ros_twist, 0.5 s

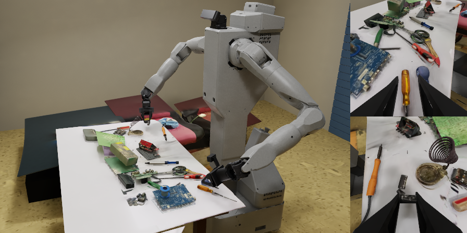R 399 -411 63, 20 72 -66, 96 -27 -1, 32. L 353 427 57, 43 -72 -55, -86 -51 0, 40. Camera 991 1686 888, -33 -88 -34, -93 36 0

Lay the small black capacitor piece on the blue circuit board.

right_twist: {linear: {x: -0.018, y: 0.257, z: 0.049}, angular: {x: 0.04, y: 0.00, z: 0.21}}
right_gripper: {position: 0.020}
left_twist: {linear: {x: 0.049, y: -0.180, z: 0.048}, angular: {x: 0.07, y: 0.03, z: -0.52}}
left_gripper: {position: 0.041}
